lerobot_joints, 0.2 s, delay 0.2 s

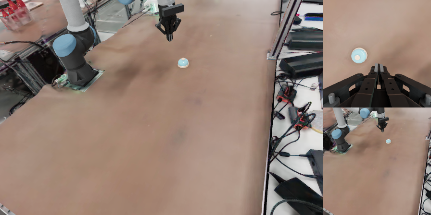R joints -170 -82 105 -114 -90 53, 487 224 207, 1 0 -100, -68 -73 -1, 1. Camera 849 -543 636, -35 57 -74, 90 42 -11
{"j1.pos": -169.7, "j2.pos": -82.4, "j3.pos": 105.4, "j4.pos": -113.5, "j5.pos": -90.3, "j6.pos": 53.1, "grip.pos": 1}

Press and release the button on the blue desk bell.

{"j1.pos": -164.3, "j2.pos": -69.2, "j3.pos": 100.8, "j4.pos": -121.9, "j5.pos": -90.2, "j6.pos": 58.5, "grip.pos": 0}
